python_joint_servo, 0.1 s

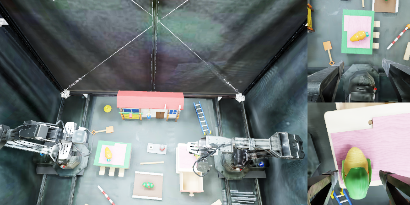R joints -7 -25 41 1 72 -88, 24 -251 144, 0 1 -100, 13 99 1, 64. L joints -3 -50 20 2 92 -4, 2 306 331, 0 -45 -89, -100 0 0, 64. Camera -216 4 1238, 43 -1 -90, 2 -100 2
right.servo_j([-0.114, -0.433, 0.716, 0.014, 1.262, -1.537])
right.gripper.move(0.064)
left.servo_j([-0.059, -0.869, 0.346, 0.027, 1.605, -0.065])
left.gripper.move(0.064)

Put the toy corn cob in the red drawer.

right.servo_j([-0.113, -0.435, 0.722, 0.013, 1.259, -1.536])
right.gripper.move(0.056)
